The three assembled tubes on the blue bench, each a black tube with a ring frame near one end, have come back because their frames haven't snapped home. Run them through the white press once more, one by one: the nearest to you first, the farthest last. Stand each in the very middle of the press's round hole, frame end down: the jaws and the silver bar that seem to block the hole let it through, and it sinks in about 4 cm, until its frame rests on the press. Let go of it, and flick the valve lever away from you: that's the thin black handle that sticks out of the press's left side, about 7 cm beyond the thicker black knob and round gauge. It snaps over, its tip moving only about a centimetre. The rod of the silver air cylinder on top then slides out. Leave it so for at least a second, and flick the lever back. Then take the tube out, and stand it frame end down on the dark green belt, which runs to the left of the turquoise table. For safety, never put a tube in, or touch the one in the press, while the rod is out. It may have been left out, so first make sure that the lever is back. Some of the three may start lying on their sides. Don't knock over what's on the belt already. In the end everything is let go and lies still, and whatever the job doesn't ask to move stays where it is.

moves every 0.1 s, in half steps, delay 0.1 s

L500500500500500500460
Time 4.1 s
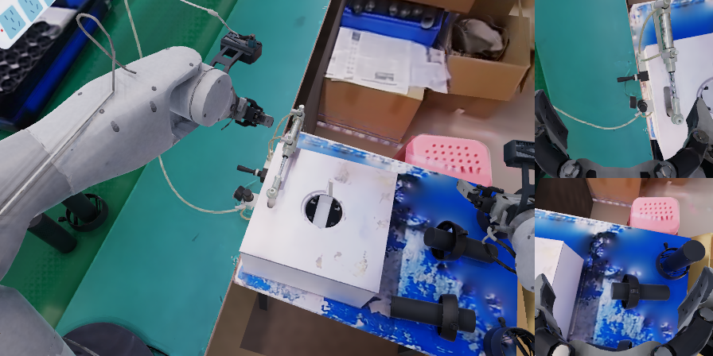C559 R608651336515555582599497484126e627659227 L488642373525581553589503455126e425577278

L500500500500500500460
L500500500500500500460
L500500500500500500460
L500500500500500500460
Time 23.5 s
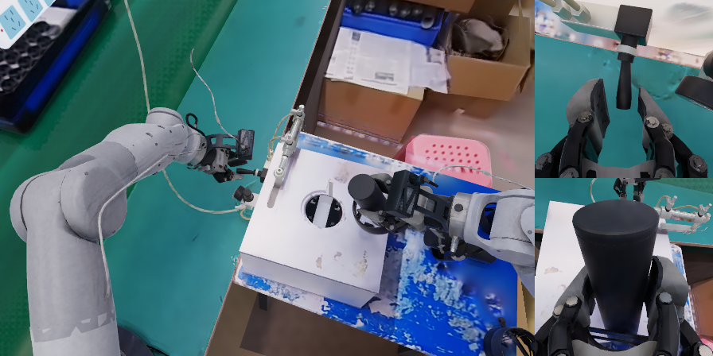C559 R541652332416535542536477591052e626631233 L485703374563577510495517401030e435608303

R445482533499504536490
R452490529498502532490
R457494526496502528490
R466500521497502525490
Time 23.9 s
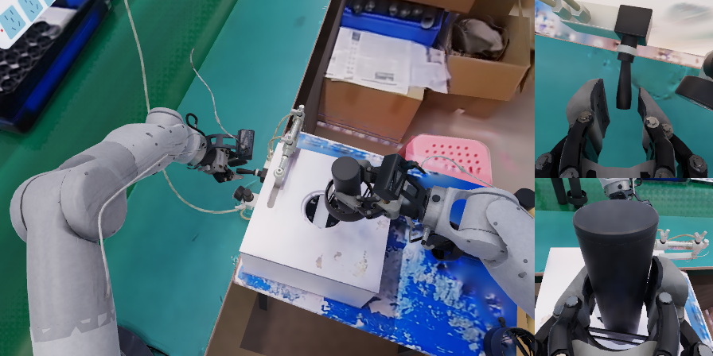C559 R532650339412516544542488590052e623635239 L485703374563577510495517401030e435608303

R472504515497502523490
R481510511497502518490
R485512507498502515490
R491510505498502513490
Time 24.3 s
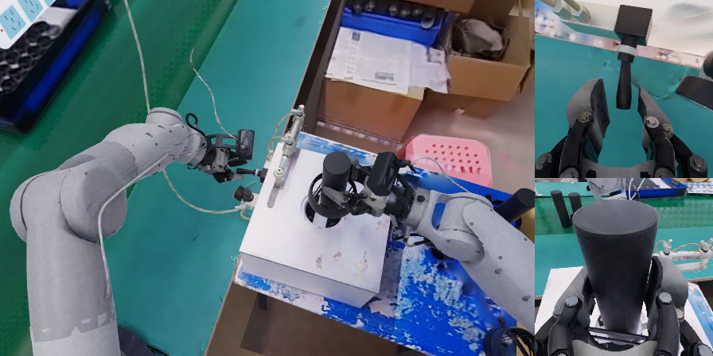C559 R528652341411505545545495589052e621640242 L485703374563577510495517401030e435608303

R492510502499500510490
R494508501501500509490
R496508500501502506490
R498510501
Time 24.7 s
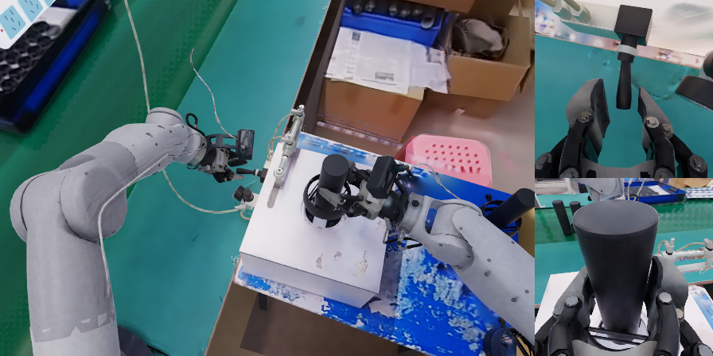C559 R527655341411501546546498589052e621643243 L485703374563577510495517401030e435608303

R497508499500500504490
R500504500e500514500
hold
R500494500
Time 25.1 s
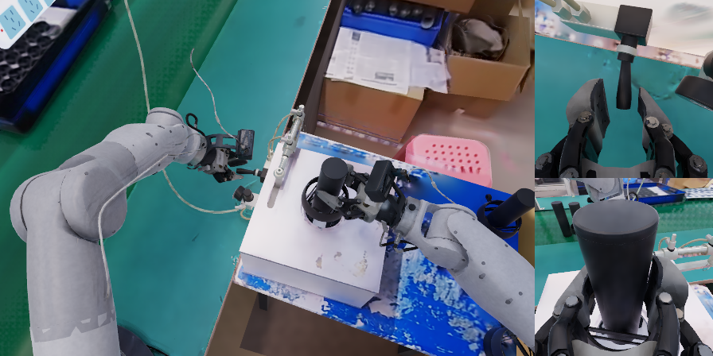C559 R527657341411499546546499589052e621645243 L485703374563577510495517401030e435608303

R500494500
R500494500
R500494500
hold
hold
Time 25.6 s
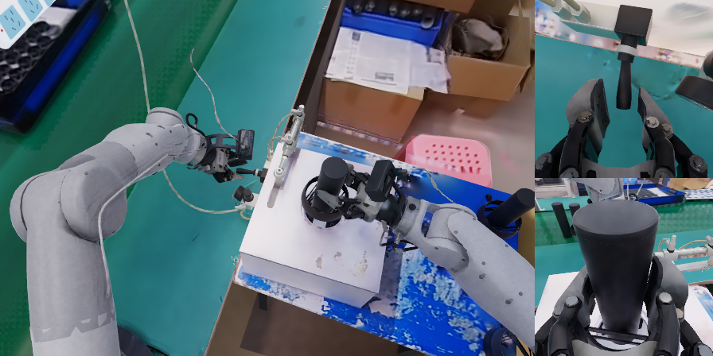C559 R527656341411499546546499589052e621646242 L485703374563577510495517401030e435608303

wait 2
R506514499
R511528498
R509550499
R505560501
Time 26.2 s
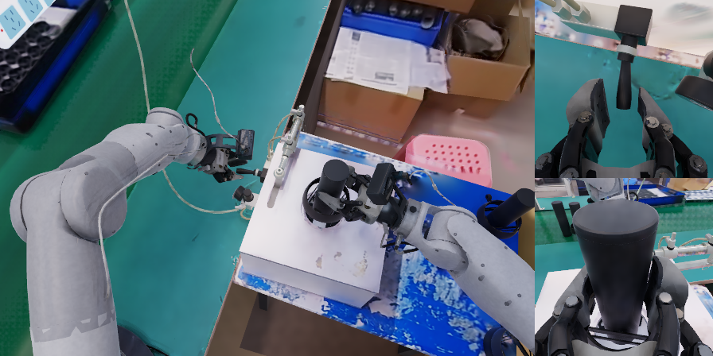C559 R528660341411498546546498589052e621647242 L485703374563577510495517401030e435608303

R500556500
R497544499
R495530499
R497522499 Le513498502
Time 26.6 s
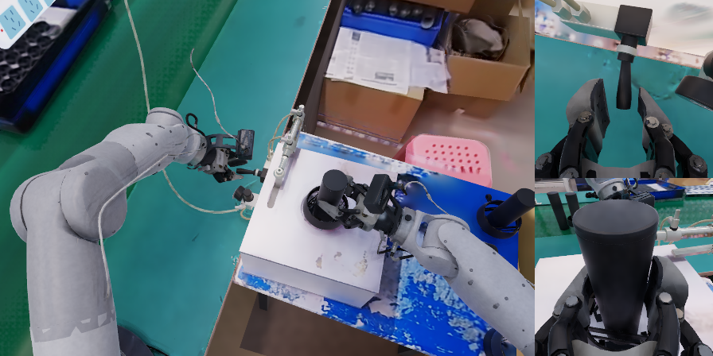C559 R529668341411499546546499589052e620650242 L485703374563577510495517401030e436608303

R497512499 Le513498502
R497506499
R495502499499498498534
R495502499499498498534
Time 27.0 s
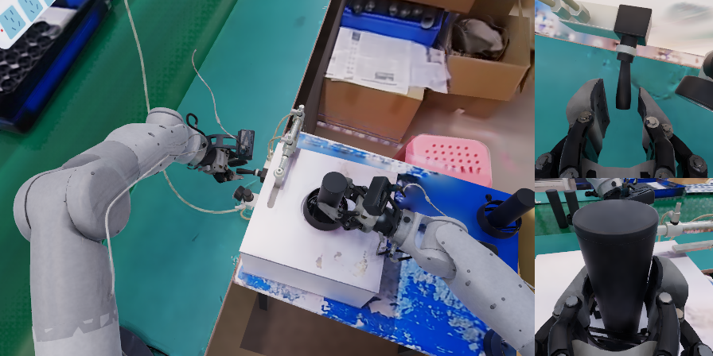C559 R529670341411499546546499589055e620651242 L485703374563577510495517401030e437608303

R497502499499500498529
R498504501499500498511
R497504499
hold
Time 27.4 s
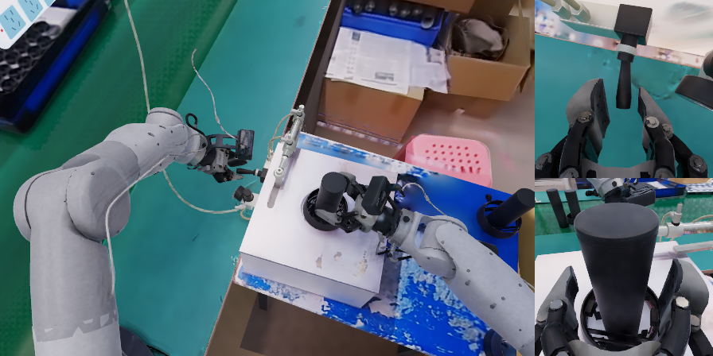C559 R529669341411499546546499589085e620651243 L485703374563577510495517401030e437608303

hold
hold
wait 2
R518500491
R535500481
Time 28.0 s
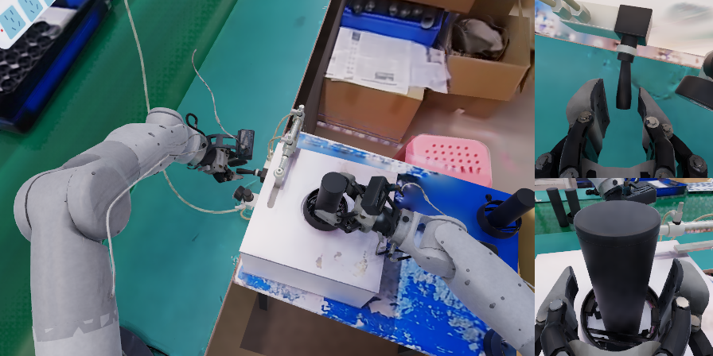C559 R529670340411500545545499589085e621651241 L485703374563577510495517401030e437608303

R549498480
R546498479499504503500 L500500500497502499500
R542496484494508506500e523506460 L502500508
R536496485490512506500 L503502517
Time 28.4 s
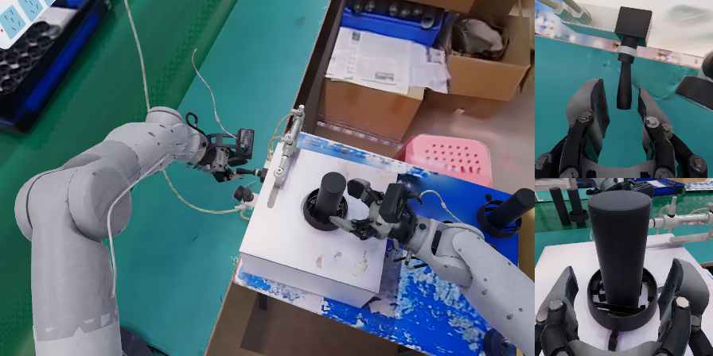C559 R538669337412499548548501588085e625650236 L485703375563577509495516401030e437609304

R530494488490512506500 L506500517
R526496489491510505500 L505500516
R522496494493508507500 L506498517e519510505
R520498495494508506500 L507498519e522510505
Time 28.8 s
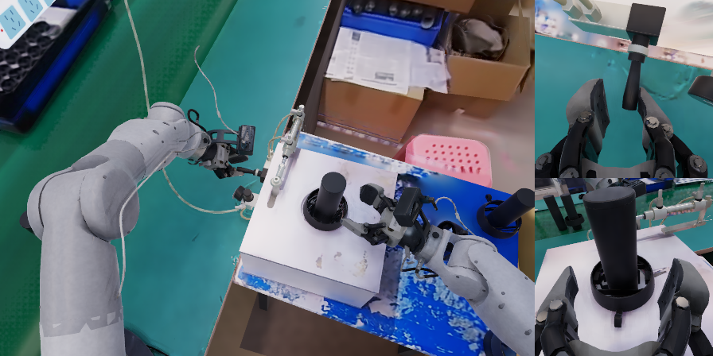C559 R543668335416499554554509584085e628651230 L485703377563577508495515401030e439611305

R518500496493506504500 L503498512
R516500495493506504500 L502498511
R514500496493506504500 L502496503
R516500495495506503500 L501496497
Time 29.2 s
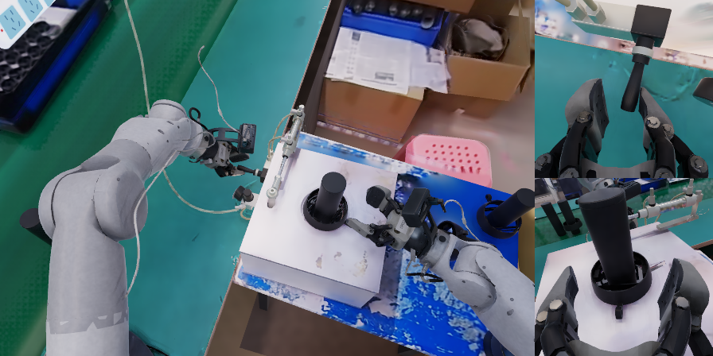C559 R545668334418499558557515581085e629650227 L486704378563577507494514401032e441612305

R512500497 L499494498
R511500498497504502500 L499494494
R512500497493506504500 L496498490
R511500498497504502500 L495500491
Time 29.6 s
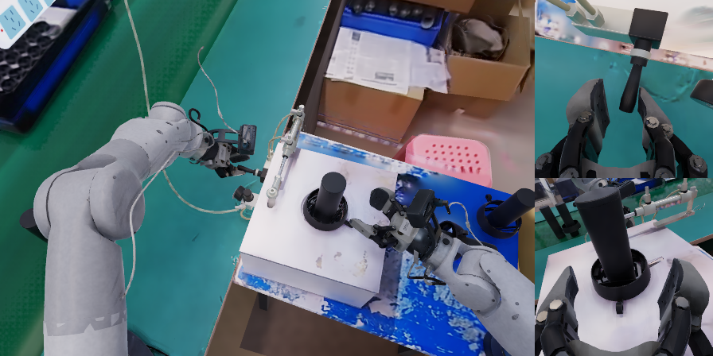C559 R548668334420499560559518579085e630650225 L486703377563577509494516401030e441610305

R506500499 L495500496
Le507496500
hold
hold
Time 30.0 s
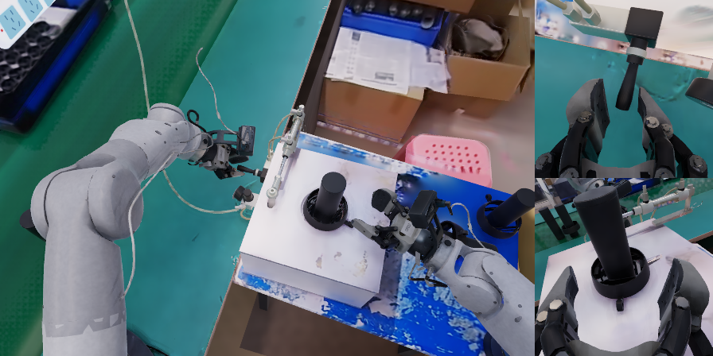C559 R548668333420499560559519578085e630650224 L485703376563577509495516401030e441610305

hold
hold
hold
hold
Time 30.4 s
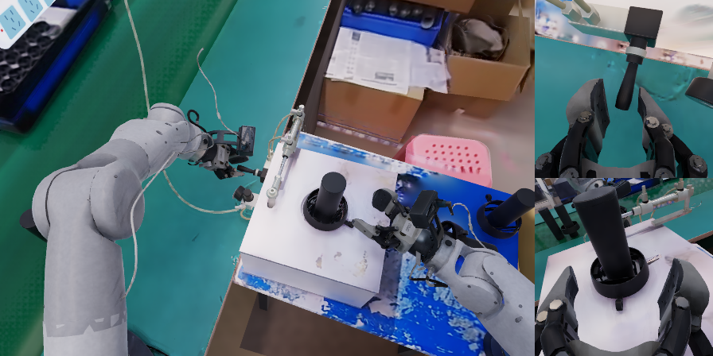C559 R548668333420499561559519578085e630650223 L485703376563577509495515401030e441610305

hold
R512500497493506504500
R526500496485512509500
R537502491480518513500
R542504488476522515500
R546506486473522514500 L500500493
